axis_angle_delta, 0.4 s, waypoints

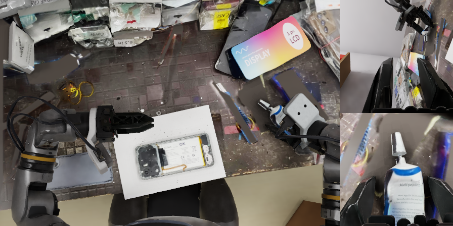R 266 -238 12, 42 48 -77, 74 -68 -2, 61. L 230 46 151, 5 -100 -6, -19 5 -98, 26. Camera 131 -1 852, 17 1 -99, 1 -100 -1

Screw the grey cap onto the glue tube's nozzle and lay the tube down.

right position: 0.2 0.1 0.3; rotation: 0.62 -0.66 0.42 1.0; gripper: 6.5
left position: 0.0 0.0 0.0; rotation: -0.34 -0.92 -0.19 0.1; gripper: 2.7
